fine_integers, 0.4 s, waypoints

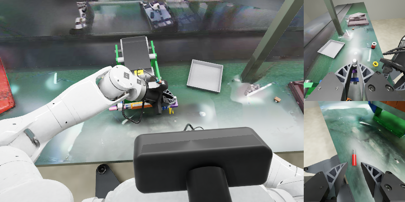R 269 -39 28, 29 57 -77, 89 -45 0, 37. L 415 -54 177, 12 -75 -65, -99 -8 -9, 16. Camera 11 48 872, 50 -3 -87, -5 -100 0
26938,-3943,2814,-22609,-13946,-8220,3686,41451,-5401,17669,17855,-17076,9061,1609

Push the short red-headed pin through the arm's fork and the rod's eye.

27667,-2590,1350,-22676,-13871,-8237,3618,41424,-5409,17678,17846,-17077,9074,0
